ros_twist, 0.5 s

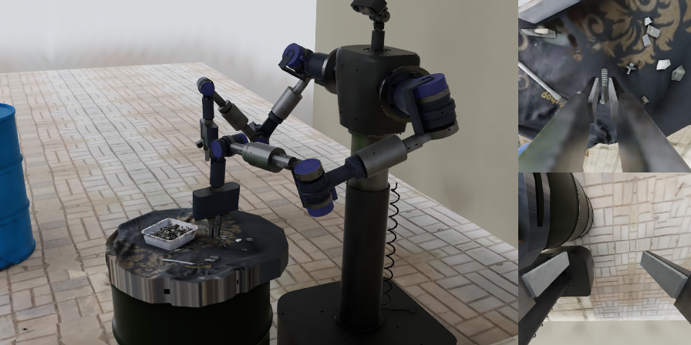R 415 -480 124, -1 0 -100, -3 -100 0, 90. L 548 62 66, 3 -14 -99, -97 -25 1, 12. Camera 974 1681 889, -32 -88 -34, -94 34 0

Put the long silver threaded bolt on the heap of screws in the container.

right_twist: {linear: {x: 0.000, y: 0.000, z: 0.000}, angular: {x: 0.00, y: 0.00, z: 0.00}}
right_gripper: {position: 0.090}
left_twist: {linear: {x: 0.184, y: -0.213, z: 0.036}, angular: {x: -0.18, y: -0.43, z: 0.16}}
left_gripper: {position: 0.000}
